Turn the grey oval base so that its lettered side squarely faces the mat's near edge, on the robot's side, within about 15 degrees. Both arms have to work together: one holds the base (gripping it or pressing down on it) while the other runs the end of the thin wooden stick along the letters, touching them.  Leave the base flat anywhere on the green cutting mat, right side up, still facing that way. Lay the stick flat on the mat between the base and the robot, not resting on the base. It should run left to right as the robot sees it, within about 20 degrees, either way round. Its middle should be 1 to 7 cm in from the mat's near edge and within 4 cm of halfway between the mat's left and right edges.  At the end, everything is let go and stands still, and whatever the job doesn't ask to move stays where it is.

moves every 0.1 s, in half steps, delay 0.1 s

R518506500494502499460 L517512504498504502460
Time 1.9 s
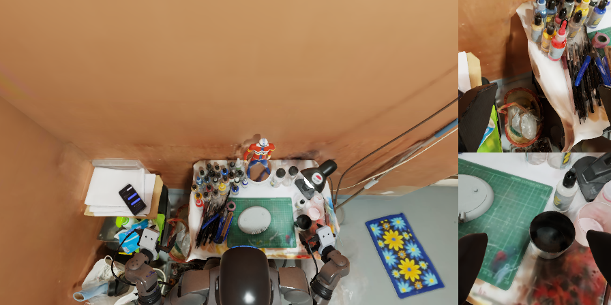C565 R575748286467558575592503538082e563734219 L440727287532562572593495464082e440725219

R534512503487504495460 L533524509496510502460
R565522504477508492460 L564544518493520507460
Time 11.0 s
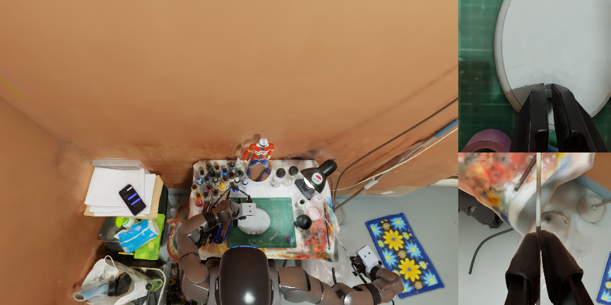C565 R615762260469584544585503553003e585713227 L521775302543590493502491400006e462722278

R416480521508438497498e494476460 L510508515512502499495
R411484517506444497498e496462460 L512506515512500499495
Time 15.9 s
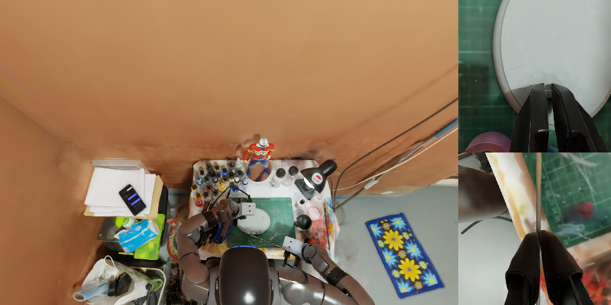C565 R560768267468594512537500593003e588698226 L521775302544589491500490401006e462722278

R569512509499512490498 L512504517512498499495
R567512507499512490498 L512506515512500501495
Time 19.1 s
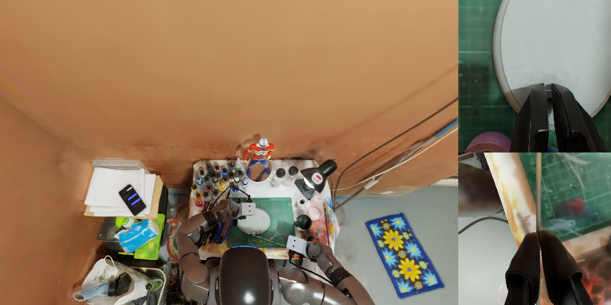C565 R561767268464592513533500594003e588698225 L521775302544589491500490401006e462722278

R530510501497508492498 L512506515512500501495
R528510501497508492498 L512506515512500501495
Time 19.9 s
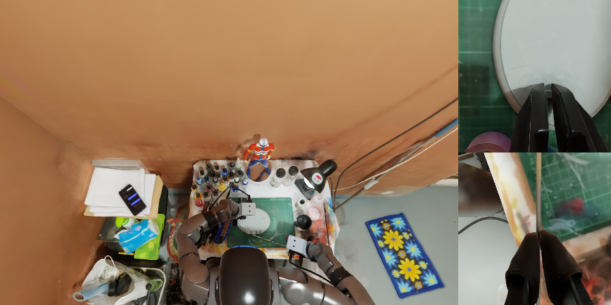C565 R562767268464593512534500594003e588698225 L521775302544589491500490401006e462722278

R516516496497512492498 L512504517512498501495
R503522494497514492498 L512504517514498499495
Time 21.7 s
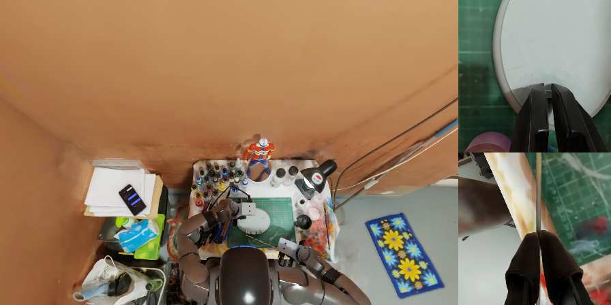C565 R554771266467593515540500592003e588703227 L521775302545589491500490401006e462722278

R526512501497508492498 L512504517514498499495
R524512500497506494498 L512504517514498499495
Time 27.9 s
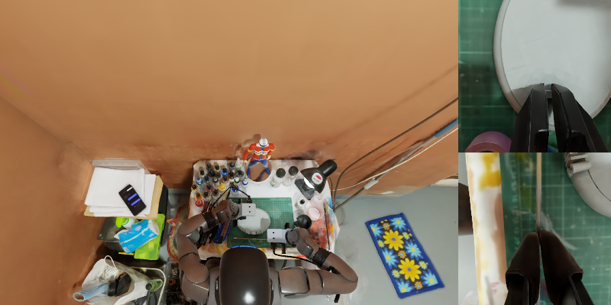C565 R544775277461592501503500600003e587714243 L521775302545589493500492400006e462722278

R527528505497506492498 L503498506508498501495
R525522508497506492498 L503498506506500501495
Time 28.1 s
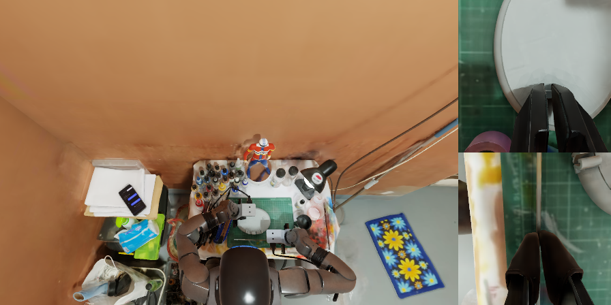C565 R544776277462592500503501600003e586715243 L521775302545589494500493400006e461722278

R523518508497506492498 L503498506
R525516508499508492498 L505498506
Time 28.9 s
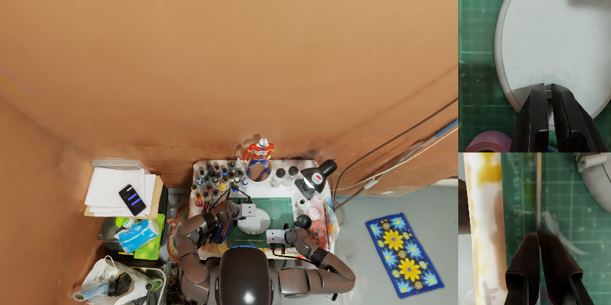C565 R544777277462592500502501600003e586715243 L521775302545589495500494400006e461722278

R523514508499508492498 L503498506
R523514508499508492498 L503498506
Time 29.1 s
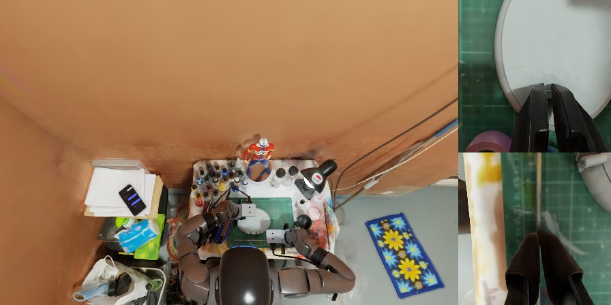C565 R544777277462592500502501600003e586715243 L521775302545589495500494400006e461722278

R523514508499508494498 L503498506
R523514508499508494498 L505498506
R523514508499506494498 L505498506
R525514508497506492498 L503498506
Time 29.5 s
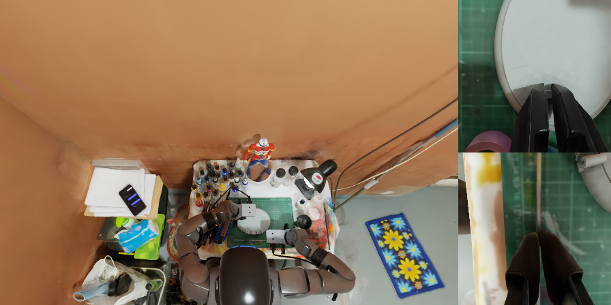C565 R544777277462592500502501600003e586715243 L521775302545589495500494400006e461722278

R523514508497508492498 L503498506
R525514508497508492498 L503498506
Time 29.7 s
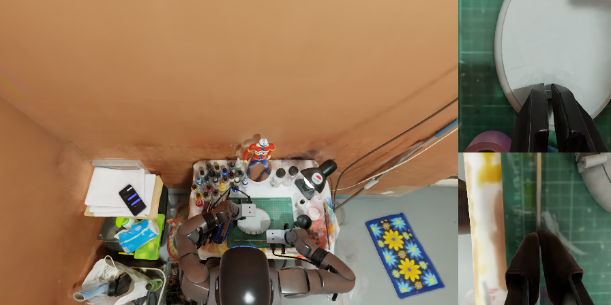C565 R544777277462592500502501600003e586715243 L521775302545589495500494400006e461722278

R523514508499508492498 L503498506
R523514508499508492498 L503498506
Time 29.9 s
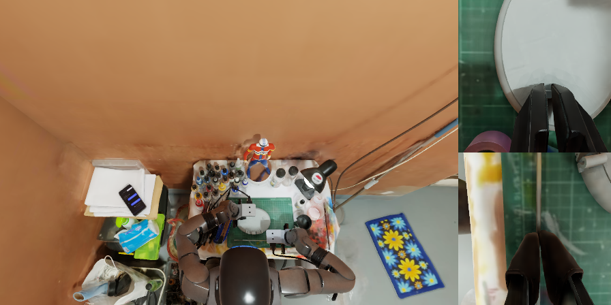C565 R544777277462592500502501600003e586715243 L521775302545589495500494400006e461722278

R523510508499508492514 L505496506504500500514
R523508508499508492509 L505496506504500500509
R523496510499508494513 L505486506504500502522
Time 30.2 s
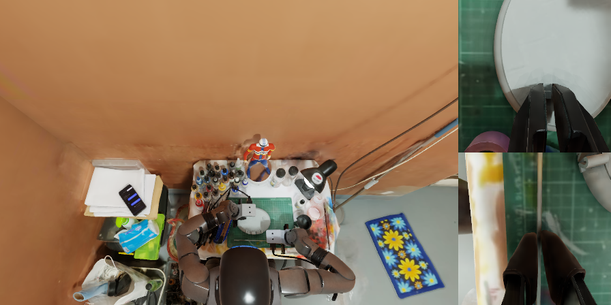C565 R544777276462592498502503600011e586715243 L521775301545589494500493400013e461722278

R522486516501508494507 L503476508504498502517
R523464512499506494500 L499452508504500502511
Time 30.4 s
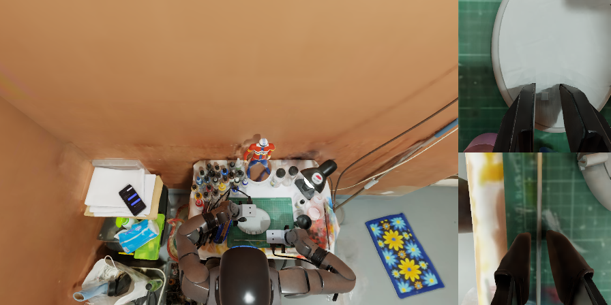C565 R545775277463593500502500600017e587714243 L521775301544590494500493400028e461722278

R523450510499508494500 L499430510
R529440509499508494500 L496418504506502495500
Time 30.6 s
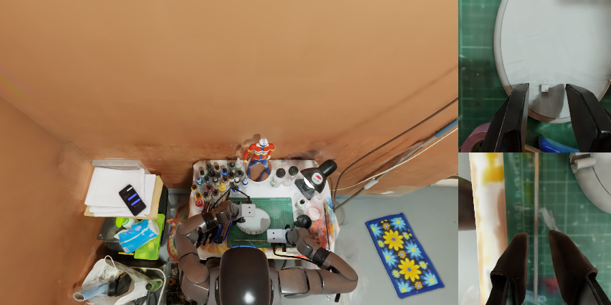C565 R545772277463593500502501600018e587712243 L519772302542590495501494400029e460721278

R529438513500508496500 L490422499504502496500
R530452515500508498500 L488434499506502495500
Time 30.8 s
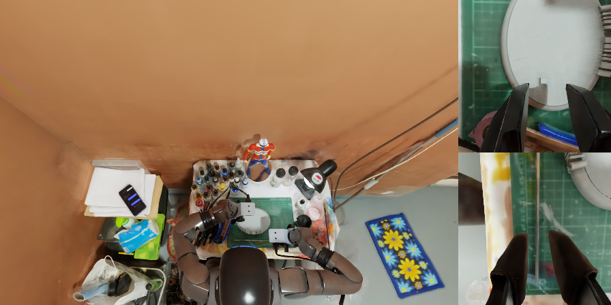C565 R547767276464593499502501600018e588707243 L518767301542590495501494400030e458718279

R526462519502508498500 L494446501506502495500
R522480520502508498500 L500462504506502495500
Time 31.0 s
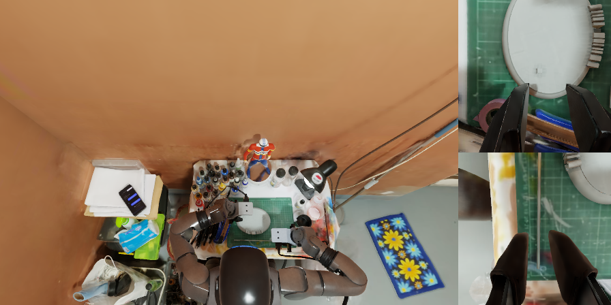C565 R548762276464593499502502600018e589703242 L515762300543590495502494400030e456716279

R518492520502508498500 L507472507506502495500
R518500518502508498500 L509478511506502495500
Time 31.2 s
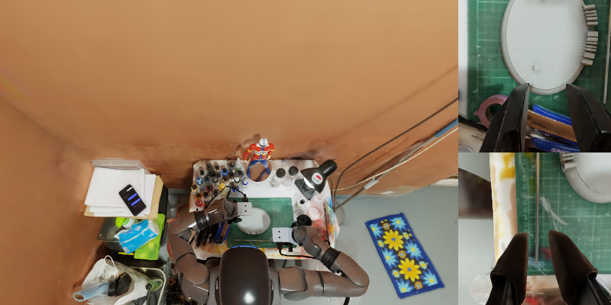C565 R548760276463593499502502600018e589702242 L515761300543590495501493400030e455716279

R520504516502508496500 L509480511506502497500
R520504516502510496500 L507482511506502497500
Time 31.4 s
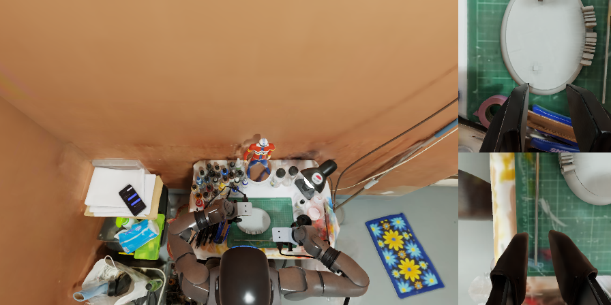C565 R548760276463593499501502600018e589702242 L515761300543590494501493400030e455716279

R522504516502510496500 L507482513506502497500
R522504516502510496500 L507484511506502497500
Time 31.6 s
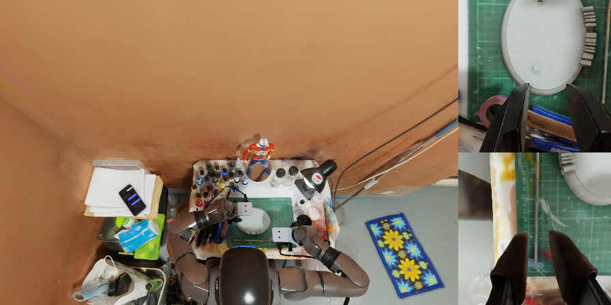C565 R548760276463593499502502600018e589702242 L515761300543590494501493400030e455716279

R520504516502508496500 L507484511506502497500
R520504518502508496500 L507484511508502497500
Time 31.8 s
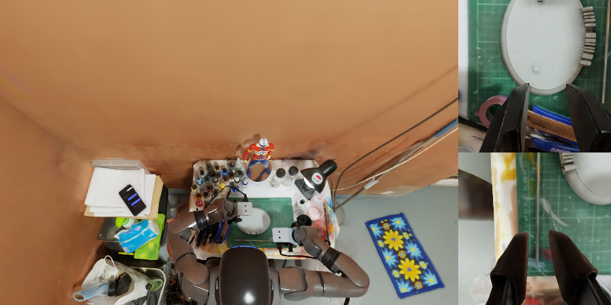C565 R548760276463593499502502600018e589702241 L515761300543590494501493400030e455716279

R520504516502508496500 L507484511508500497500
R522506514499510494500 L507484511508500497500
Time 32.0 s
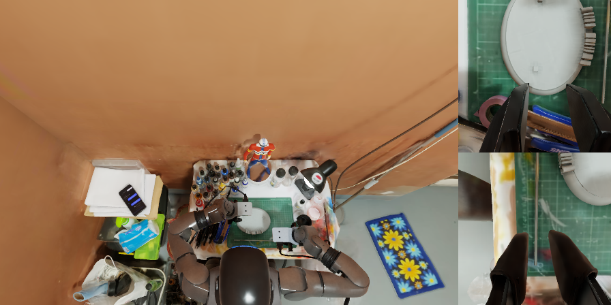C565 R548760276463593499501501600018e589702241 L516761300543590494501493400030e455716279

R522506516499510494500 L507484511506502497500
R522506516499510494500 L507484511506502497500
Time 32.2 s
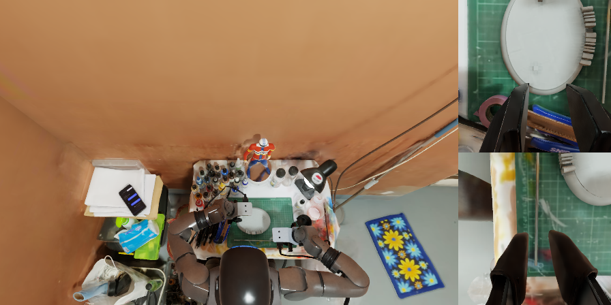C565 R548760277463593500502501600018e589702242 L515761300543590495501493400030e455716279

R522506514500510496500 L507484511506502497500
R522506514500510496500 L507484511506500497500
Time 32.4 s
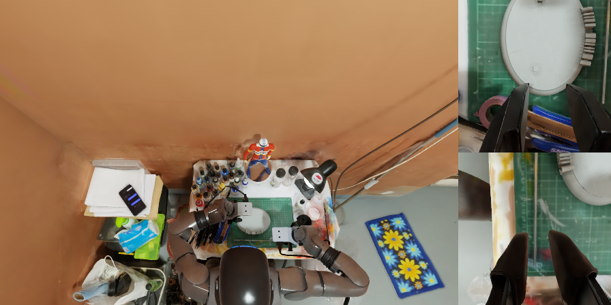C565 R548760277463593499502501600018e589702242 L516761300543590494501493400030e455716279

R520504514502510496500 L507484511506500497500
R520504516502510496500 L507484511506500497500
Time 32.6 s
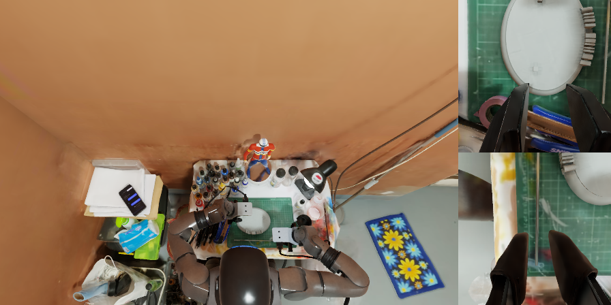C565 R548760276463593499502502600018e589702242 L515761300543590494501493400030e455716279

R520504516502508496500 L507484511506502497500
R522504516500508496500 L507482511506502497500
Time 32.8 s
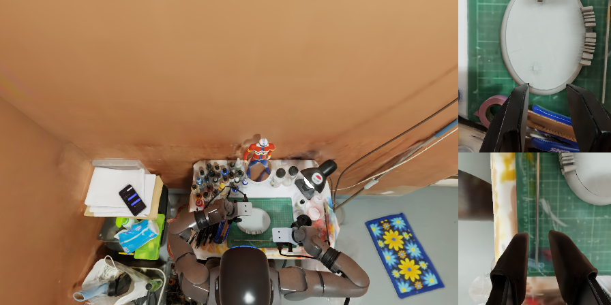C565 R548760276463593499502502600018e589702241 L516761300543590495501494400030e455715279

R522504516500508496500 L507486509
R522506518501510494500 L505488508
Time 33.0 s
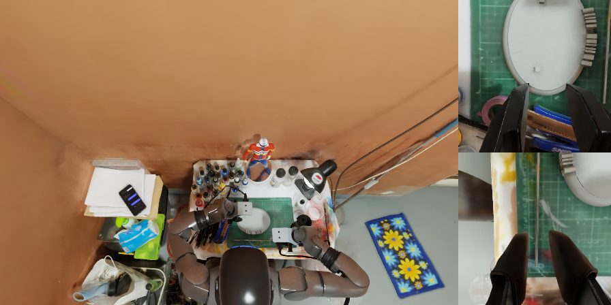C565 R547760276463593499501501600018e589702241 L516760300543590495501494400030e455715279

R522506518501510494500 L505488510
R522506516499510494500 L505488510
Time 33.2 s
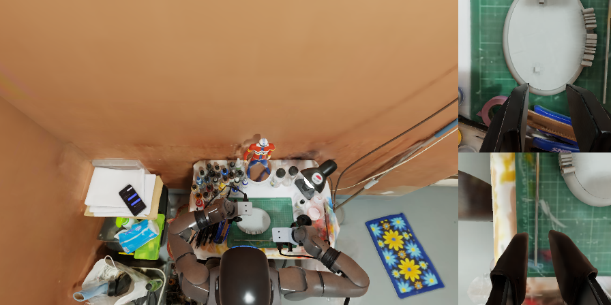C565 R548760276463593499502501600018e589702242 L516760300543590495501494400030e455715279

R522506514500510496500 L505488508
R522506516500510496500 L505488508
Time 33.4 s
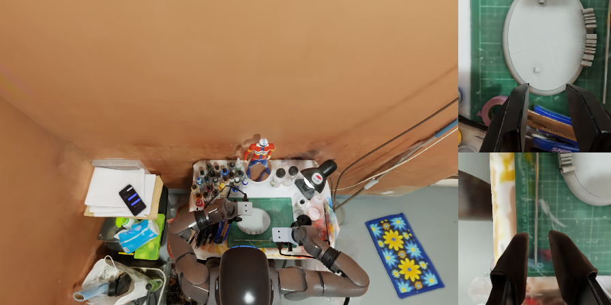C565 R548760276463593499502501600018e589702242 L516760300543590495501494400030e455715279

R522506516502510496500 L505488508
R522504518502510496500 L505488510
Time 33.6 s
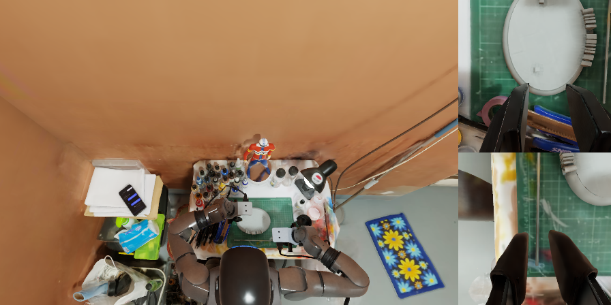C565 R548760276463593499501502600018e589702242 L516760300543590495501494400030e455715279

R522504516501510494500 L505488510
R522504518502510496500 L505492506
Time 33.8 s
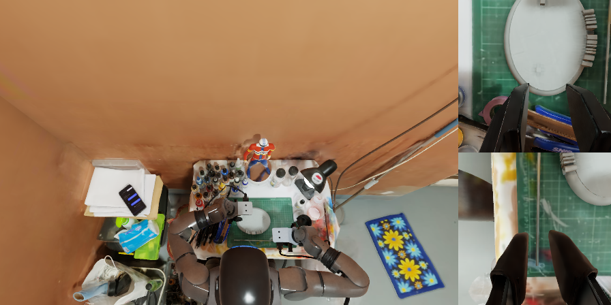C565 R548760276463593499502502600018e589702241 L516760301543590495501495400030e455715280

R522504516502510496500 L505492506
R520504516500508496500 L505492506
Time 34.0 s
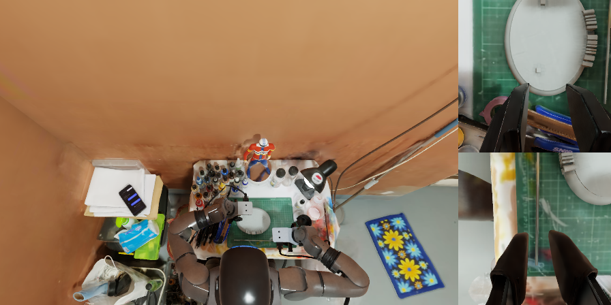C565 R548760276463593499502502600018e589702241 L516760301543590495501495400030e455715280

R522504518501510494500 L504492504
R522506516499510494500 L505492506
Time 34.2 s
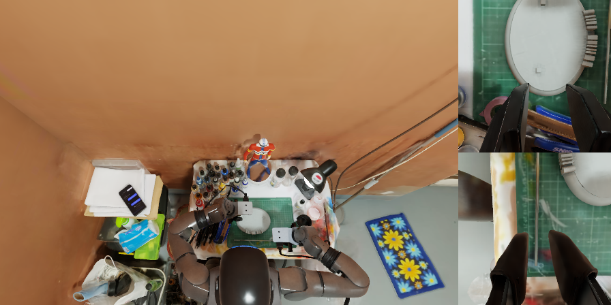C565 R547759277463593500501500600018e589702241 L516760301543590495501495400030e455715280

R523508514499510494500 L505492506
R522506514500508496500 L505494506
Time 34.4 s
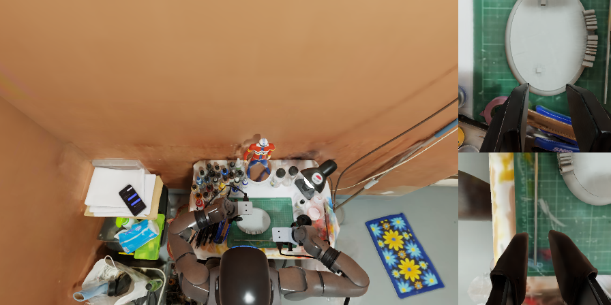C565 R548760277463593500502501600018e589702242 L516760301543590496501495400030e455715280

done
